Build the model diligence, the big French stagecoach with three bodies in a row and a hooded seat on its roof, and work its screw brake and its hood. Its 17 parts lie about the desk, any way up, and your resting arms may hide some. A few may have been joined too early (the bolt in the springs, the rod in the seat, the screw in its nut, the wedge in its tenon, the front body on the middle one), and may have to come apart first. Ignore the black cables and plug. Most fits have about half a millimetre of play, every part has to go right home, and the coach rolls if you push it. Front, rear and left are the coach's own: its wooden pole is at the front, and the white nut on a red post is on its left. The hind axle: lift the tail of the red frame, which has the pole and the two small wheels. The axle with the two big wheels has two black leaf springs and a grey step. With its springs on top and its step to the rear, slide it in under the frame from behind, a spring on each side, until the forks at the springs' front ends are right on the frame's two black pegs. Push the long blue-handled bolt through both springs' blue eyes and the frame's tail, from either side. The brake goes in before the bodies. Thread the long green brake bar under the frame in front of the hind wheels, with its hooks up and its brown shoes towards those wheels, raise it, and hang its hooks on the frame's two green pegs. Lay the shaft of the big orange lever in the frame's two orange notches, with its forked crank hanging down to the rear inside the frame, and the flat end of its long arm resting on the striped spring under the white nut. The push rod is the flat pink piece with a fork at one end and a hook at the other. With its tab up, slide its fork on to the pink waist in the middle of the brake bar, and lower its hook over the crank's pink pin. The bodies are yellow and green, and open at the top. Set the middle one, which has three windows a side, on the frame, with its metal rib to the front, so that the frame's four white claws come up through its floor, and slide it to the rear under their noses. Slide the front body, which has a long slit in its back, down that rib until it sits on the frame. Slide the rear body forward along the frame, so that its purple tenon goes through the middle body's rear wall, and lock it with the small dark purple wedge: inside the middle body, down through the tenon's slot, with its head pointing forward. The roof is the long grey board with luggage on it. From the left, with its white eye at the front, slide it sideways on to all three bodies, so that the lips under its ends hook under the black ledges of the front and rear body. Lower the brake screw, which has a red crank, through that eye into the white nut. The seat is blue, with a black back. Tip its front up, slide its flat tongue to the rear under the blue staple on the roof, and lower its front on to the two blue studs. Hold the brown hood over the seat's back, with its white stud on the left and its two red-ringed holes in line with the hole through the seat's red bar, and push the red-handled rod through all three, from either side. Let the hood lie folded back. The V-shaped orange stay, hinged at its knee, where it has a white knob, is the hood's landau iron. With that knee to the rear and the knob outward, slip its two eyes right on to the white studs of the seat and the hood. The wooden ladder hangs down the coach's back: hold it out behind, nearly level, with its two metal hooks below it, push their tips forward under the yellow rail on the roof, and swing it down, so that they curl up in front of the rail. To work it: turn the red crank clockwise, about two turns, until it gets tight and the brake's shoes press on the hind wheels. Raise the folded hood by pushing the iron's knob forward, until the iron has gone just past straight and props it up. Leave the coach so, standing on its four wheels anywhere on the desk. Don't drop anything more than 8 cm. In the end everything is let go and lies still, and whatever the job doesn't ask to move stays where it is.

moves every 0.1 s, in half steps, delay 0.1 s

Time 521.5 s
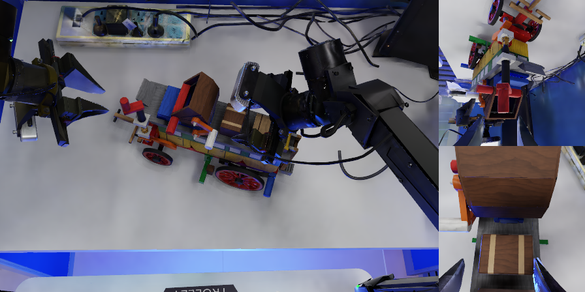C567 R521670331431570517527503596065 L468653331566573518474499597032

R492510513505504496500 L506496505
R492512513503504497500 L506498505
R493512513 L506498505
R492510513506504498500 L506498505
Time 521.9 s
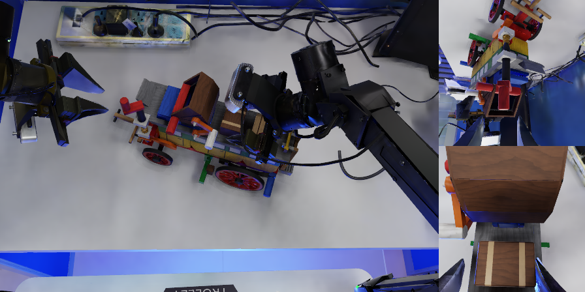C567 R520672331431571517528503596065 L468653331566573518474500596032

R492512513506504498500 L506498505
R496508514506504498500 L504498505
R500504513 L503500503
R501500510
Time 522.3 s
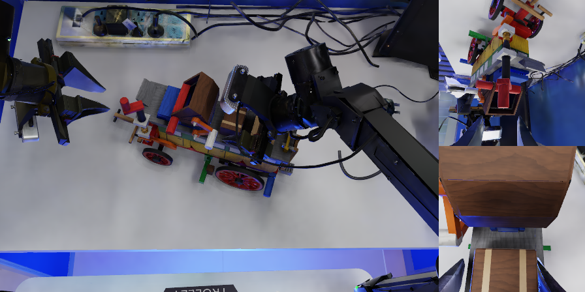C567 R518673332431570518528503596065 L468653332567572518473501596032

R501500510
R503500510
R503500510
R502500508
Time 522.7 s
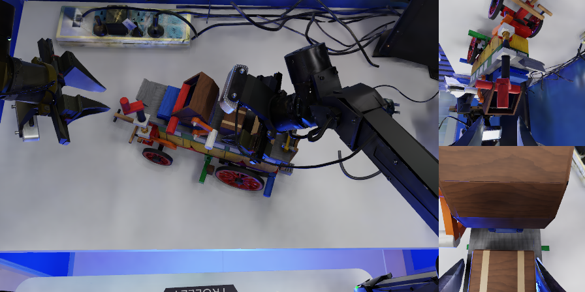C567 R518673332432571519529501596065 L468653332568571518473501596032

R501498504
hold
hold
hold
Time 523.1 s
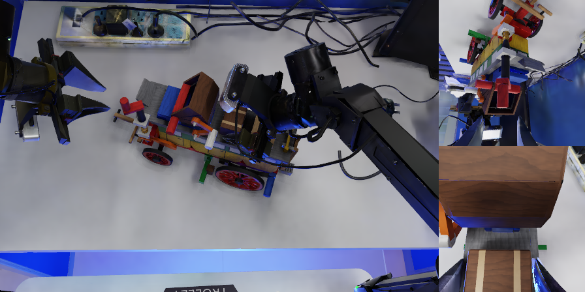C567 R518673333432571520529501596065 L468653332568571518473501596032

R500500500500500500460
R500500500500500500460
R500498500500500500460
R500500500500500500460
